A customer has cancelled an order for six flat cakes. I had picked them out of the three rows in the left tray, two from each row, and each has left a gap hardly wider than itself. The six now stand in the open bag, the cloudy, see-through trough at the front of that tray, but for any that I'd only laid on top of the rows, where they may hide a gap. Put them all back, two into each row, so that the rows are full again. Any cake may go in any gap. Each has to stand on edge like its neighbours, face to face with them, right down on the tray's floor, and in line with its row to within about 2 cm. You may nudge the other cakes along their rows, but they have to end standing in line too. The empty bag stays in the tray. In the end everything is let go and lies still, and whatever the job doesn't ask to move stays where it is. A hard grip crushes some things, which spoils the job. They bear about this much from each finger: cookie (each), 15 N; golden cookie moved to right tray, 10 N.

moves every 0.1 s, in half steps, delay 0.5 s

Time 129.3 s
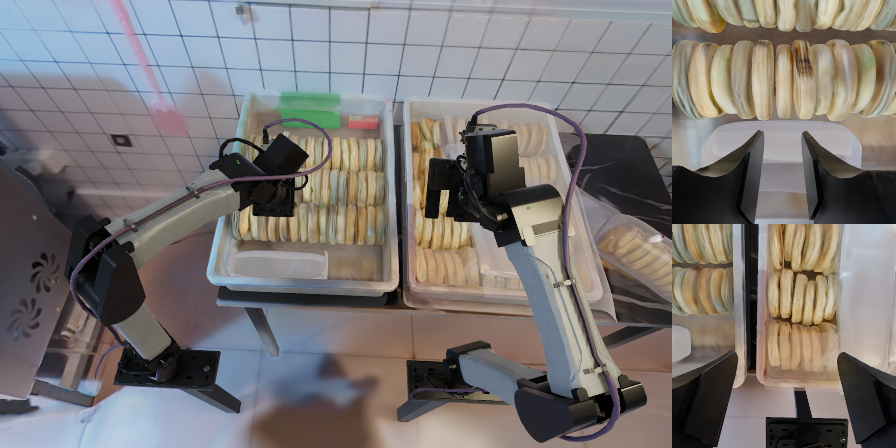C559 R554656360503571570600500496086 L467689378504585553600498495033

L412464463504506505510
L414464463503508503506
L419458463505508503510
L419460463504508501510
L422464462503510501507
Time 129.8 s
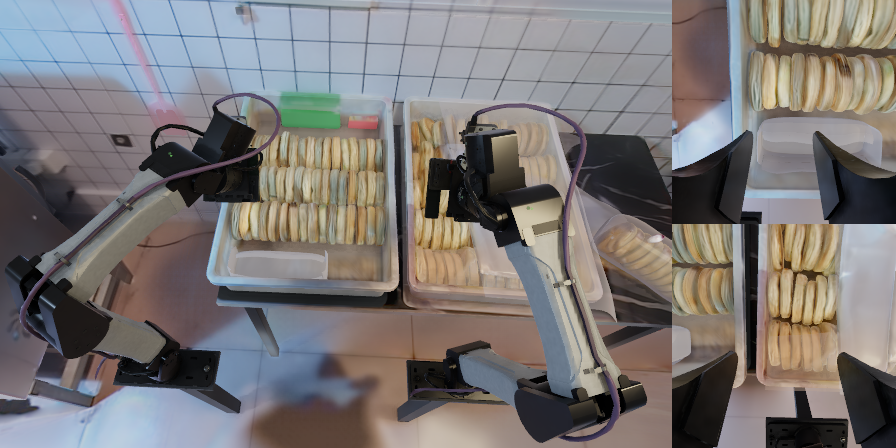C559 R554656360503571570600500496086 L447670377503578562600498498054

L429468462503510501510
L440470465503512501510
L453474467502514499506
L463476470502512499500
L477478474501512497500
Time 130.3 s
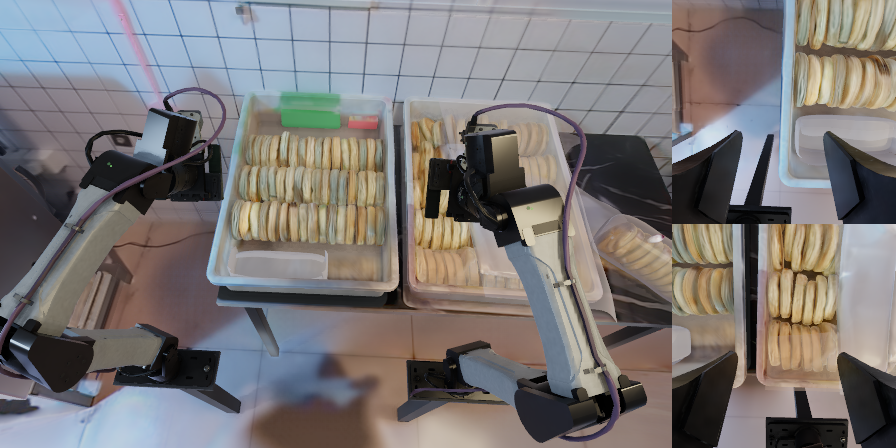C559 R554656360503571570600500496086 L429663374501575566600500499072

L486476477503512497505
L491474478505510496505
L491470480508510498500
L491468480508508498500
L492468482508508498500
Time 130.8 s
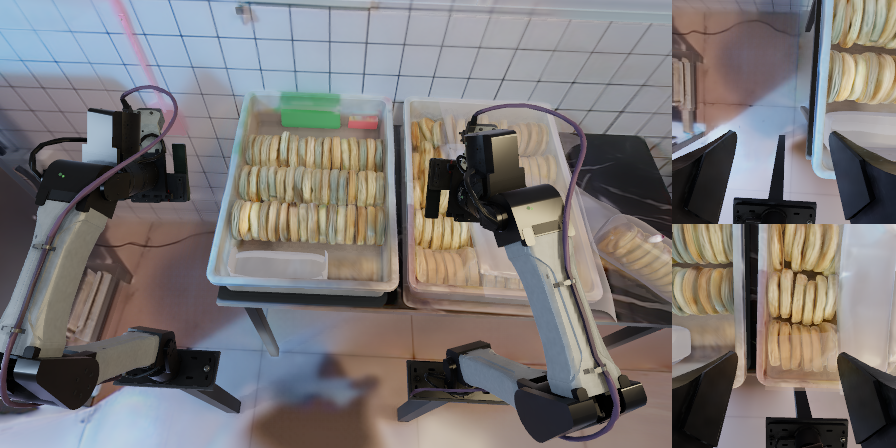C559 R554656360503571570600500496086 L415659371500574567600501499081

L494468483508506498500
L494466483510506497500
L499466485510506497500
L504466486510506497500
L508468487508506498500
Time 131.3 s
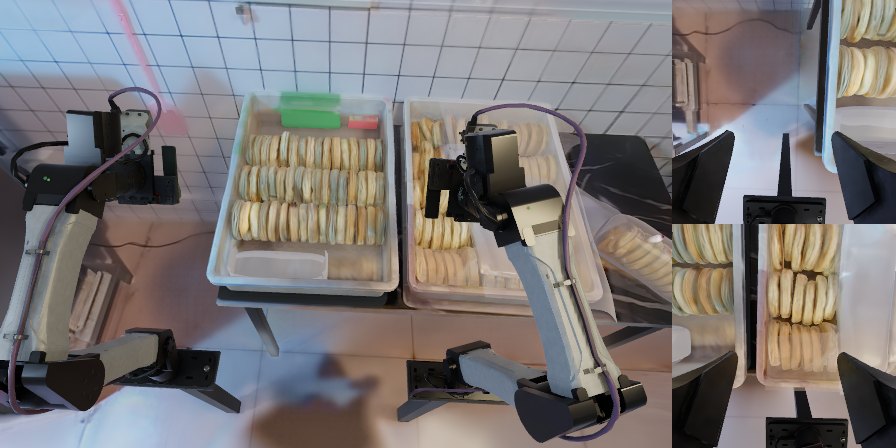C559 R554656360503571570600500496086 L411659369501574567600501497086

L508468487508504498500
L509468489508504498500
L509470489507504496500
L507474489507504496500
L506486492
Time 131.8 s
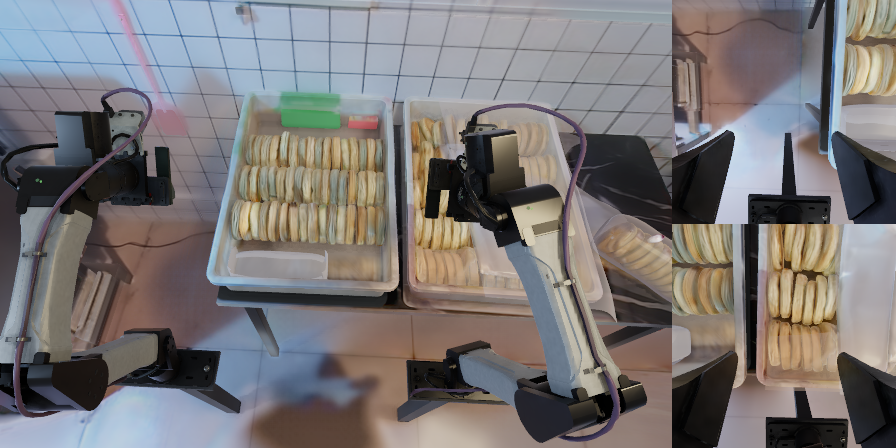C559 R554656360503571570600500496086 L408658369502574567600501496086

L503496495
hold
hold
hold
hold
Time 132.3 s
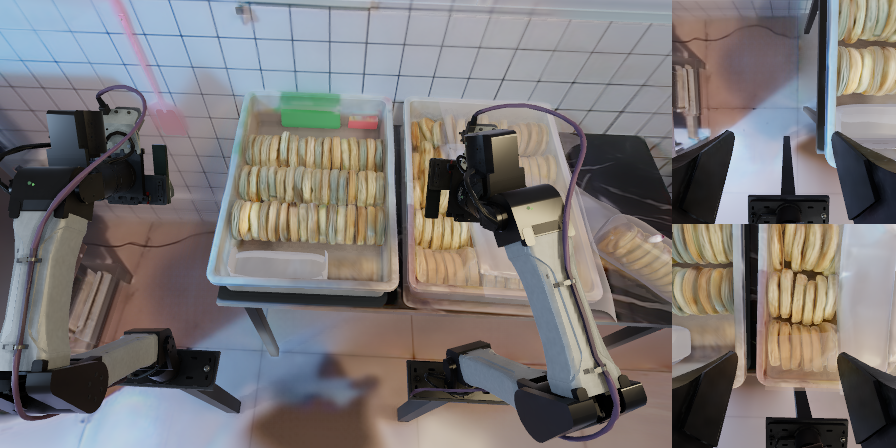C559 R554656360503571570600500496086 L409655368504572569600500495086

hold
hold
hold
hold
hold
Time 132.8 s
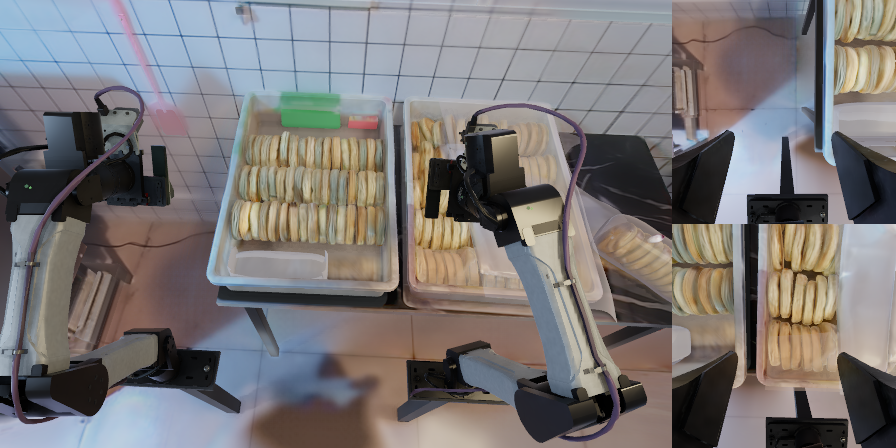C559 R554656360503571570600500496086 L410654367505572569600499494086

hold
hold
hold
hold
hold
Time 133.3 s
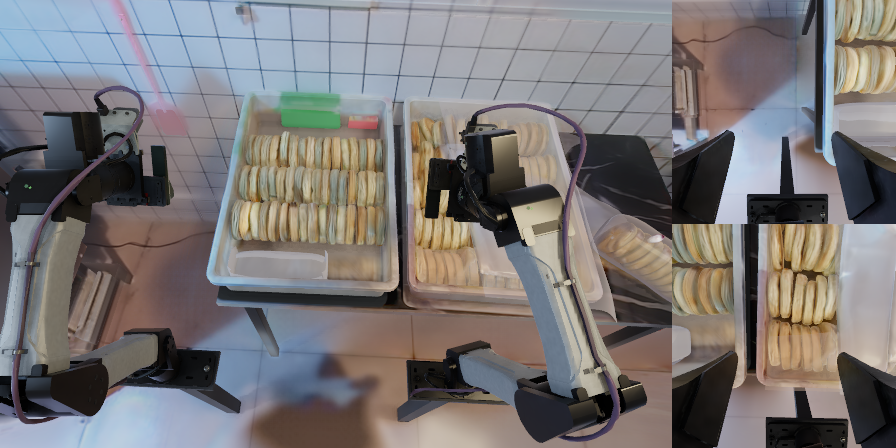C559 R554656360503571570600500496086 L410654367505572569600499494086

hold
hold
hold
hold
hold
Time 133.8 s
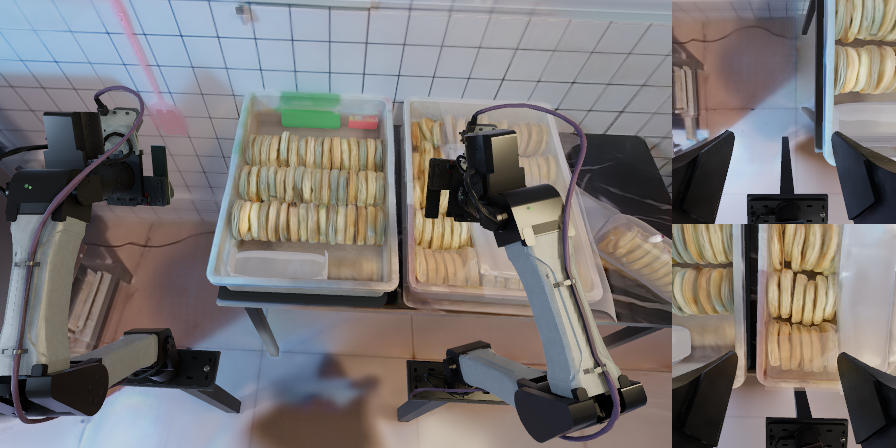C559 R554656360503571570600500496086 L410654367505572569600499494086

done
